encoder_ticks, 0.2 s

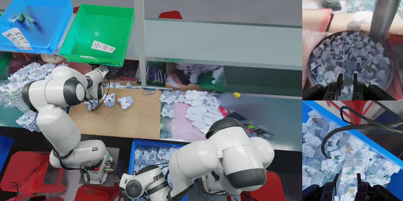R joints 58 16 44 -138 -21 147 -3, -120 91 67, 1 0 -100, 85 53 0, 35. L joints 14 23 -9 -142 2 210 6, 634 435 124, 72 2 -70, 1 -100 -2, 23. Camera -49 31 1155, 40 3 -91, 8 -100 0
2705,2232,2552,476,1808,3723,2014,35,2207,2308,1951,429,2065,4438,2111,23

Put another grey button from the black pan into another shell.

2705,2232,2552,476,1808,3723,2014,35,2228,2298,1934,418,2080,4454,2097,0
